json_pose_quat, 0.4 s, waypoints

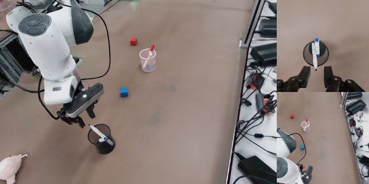R 499 -358 197, -1 -2 -100, -27 -96 2, 28. Camera 878 -596 738, -35 57 -74, 91 41 -12
{"arm": {"position": [0.499, -0.358, 0.197], "rotation": [0.011, 0.991, -0.136, -0.004], "gripper": 0.028}}

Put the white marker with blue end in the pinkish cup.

{"arm": {"position": [0.514, -0.358, 0.192], "rotation": [-0.002, 0.992, -0.126, -0.003]}}
